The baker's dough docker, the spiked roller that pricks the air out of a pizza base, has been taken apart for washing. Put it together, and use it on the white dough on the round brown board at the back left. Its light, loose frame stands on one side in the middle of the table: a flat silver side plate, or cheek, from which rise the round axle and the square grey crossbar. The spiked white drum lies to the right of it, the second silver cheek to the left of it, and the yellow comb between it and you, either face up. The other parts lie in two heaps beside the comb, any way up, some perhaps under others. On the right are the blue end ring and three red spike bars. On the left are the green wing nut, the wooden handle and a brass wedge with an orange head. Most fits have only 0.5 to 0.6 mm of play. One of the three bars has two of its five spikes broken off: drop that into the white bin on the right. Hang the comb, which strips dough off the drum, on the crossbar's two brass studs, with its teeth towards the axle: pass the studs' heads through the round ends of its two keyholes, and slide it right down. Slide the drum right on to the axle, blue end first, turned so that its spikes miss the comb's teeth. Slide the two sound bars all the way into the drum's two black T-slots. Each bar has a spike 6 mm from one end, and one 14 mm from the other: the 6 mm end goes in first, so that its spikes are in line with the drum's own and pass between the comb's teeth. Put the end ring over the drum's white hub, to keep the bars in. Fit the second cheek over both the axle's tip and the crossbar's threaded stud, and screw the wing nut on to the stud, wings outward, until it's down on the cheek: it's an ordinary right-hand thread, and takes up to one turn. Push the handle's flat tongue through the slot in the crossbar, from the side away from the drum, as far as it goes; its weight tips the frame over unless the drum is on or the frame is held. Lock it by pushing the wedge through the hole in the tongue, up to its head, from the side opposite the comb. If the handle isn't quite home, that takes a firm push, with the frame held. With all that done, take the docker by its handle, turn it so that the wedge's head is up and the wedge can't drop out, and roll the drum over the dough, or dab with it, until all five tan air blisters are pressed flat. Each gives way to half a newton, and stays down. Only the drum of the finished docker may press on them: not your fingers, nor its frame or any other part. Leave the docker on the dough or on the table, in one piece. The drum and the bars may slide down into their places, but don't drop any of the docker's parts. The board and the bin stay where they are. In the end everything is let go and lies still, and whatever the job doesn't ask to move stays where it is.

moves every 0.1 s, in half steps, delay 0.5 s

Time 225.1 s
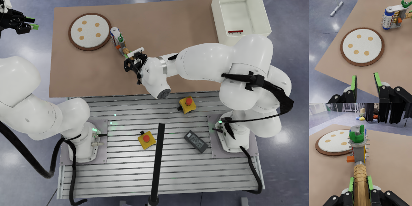C573 R458754395448538577583500556028e560642317 L354715414560571538554500416040e390635300

Re501500510
Re503498510
hold
hold
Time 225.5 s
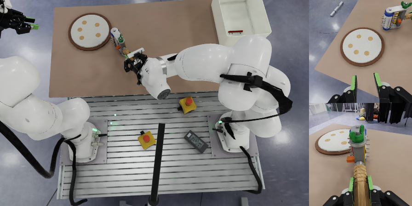C573 R457755395448537577583500556028e559643317 L354715414560571538554500416040e390635300

R502500496
hold
hold
hold
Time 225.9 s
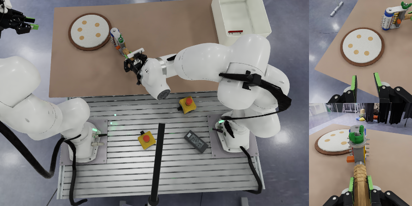C573 R457755396448537577583500556028e559643317 L354715414560571538554500416040e390635300

hold
hold
hold
hold
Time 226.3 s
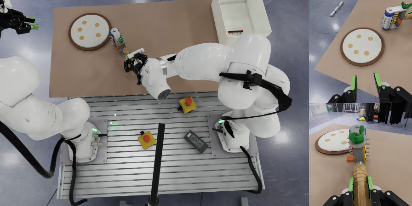C573 R458755395447537577582500557028e559643318 L354715414560571538554500416040e390635300

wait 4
R500500500502498500519
R500500500502498500519
R500502500500500500519
R500506498498500500512
R500506500
hold
hold
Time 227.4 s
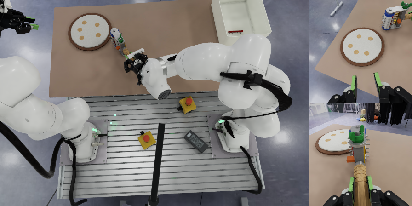C573 R457754395447536577582499557035e559643318 L354715414560571538554500416040e390635300

hold
hold
hold
hold
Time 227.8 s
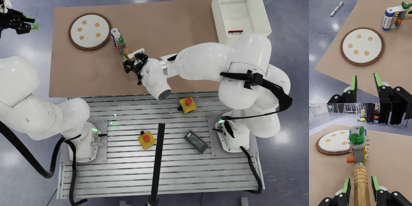C573 R458755395447536576582500557047e559643318 L354715414560571538554500416040e390635300

hold
R507480490
R515458481
R524440471
R528438472
R524434469
R524426469
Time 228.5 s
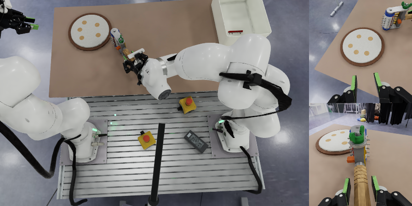C573 R457755395446536576582500558047e562642318 L354715414560571538554500416040e390635300

R528418470
R530418468
R520452477
R511488491
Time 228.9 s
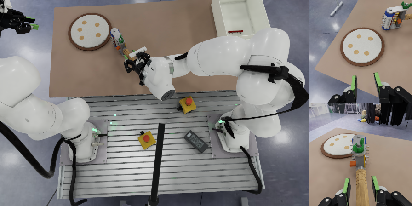C573 R461742389446536576582500558047e575636320 L354715414560571538554500416040e390635300

R502510502
hold
hold
R504502498
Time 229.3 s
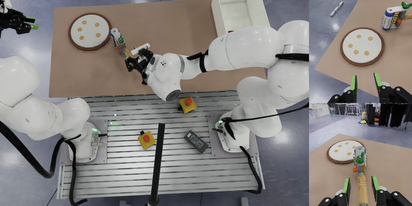C573 R465726384446536576582500558047e590633323 L354715414560571538554500416040e390635300

hold
hold
hold
hold
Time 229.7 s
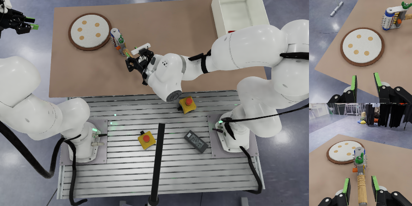C573 R465727384447536576582500557047e591633324 L354715414560571538554500416040e390635300

hold
hold
hold
hold
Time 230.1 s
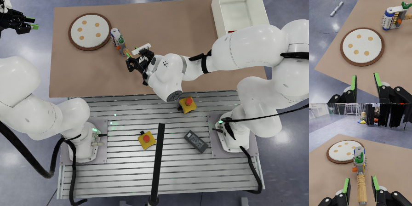C573 R465727384447536576582500557047e591633324 L354715414560571538554500416040e390635300

hold
hold
hold
hold
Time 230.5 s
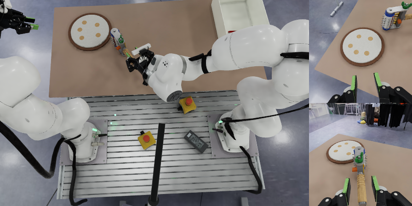C573 R465727384447536576582500557047e591633324 L354715414560571538554500416040e390635300

hold
hold
hold
hold
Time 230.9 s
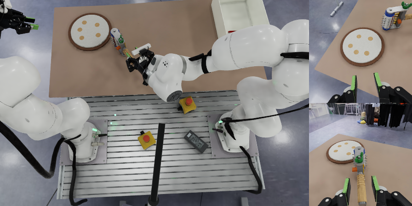C573 R466727384447536576582500557047e592633324 L354715414560571538554500416040e390635300

done
